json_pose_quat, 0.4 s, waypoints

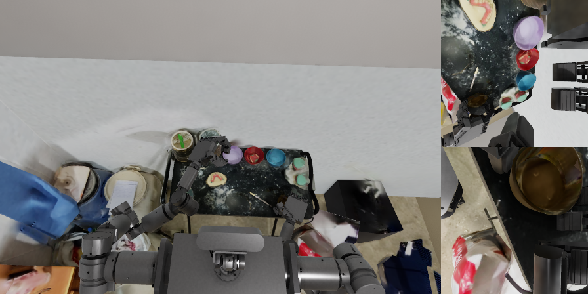R 343 -313 23, 15 14 -98, -56 83 3, 70, tips -57 -50 145, -84 -141 146, -47 -137 136, -6 -90 64. L 475 7 304, -17 -77 -62, 98 -5 -21, 36, tips -57 86 126, -61 126 120, -39 153 127, -11 105 32. Camera -86 26 1335, 51 0 -86, 3 -100 1
{"right": {"position": [0.343, -0.313, 0.023], "rotation": [0.094, -0.290, 0.952, 0.044], "gripper": 0.070, "thumb": [-0.057, -0.050, 0.145], "index": [-0.084, -0.141, 0.146], "middle": [-0.047, -0.137, 0.136], "ring": [-0.006, -0.090, 0.064]}, "left": {"position": [0.475, 0.007, 0.304], "rotation": [0.225, 0.620, 0.653, -0.373], "gripper": 0.036, "thumb": [-0.057, 0.086, 0.126], "index": [-0.061, 0.126, 0.120], "middle": [-0.039, 0.153, 0.127], "ring": [-0.011, 0.105, 0.032]}}

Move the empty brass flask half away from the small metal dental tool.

{"right": {"position": [0.343, -0.312, 0.024], "rotation": [0.093, -0.289, 0.952, 0.044], "gripper": 0.061, "index": [-0.083, -0.140, 0.146], "middle": [-0.047, -0.136, 0.136]}, "left": {"gripper": 0.037, "thumb": [-0.057, 0.086, 0.125], "index": [-0.060, 0.125, 0.120], "middle": [-0.038, 0.153, 0.127]}}
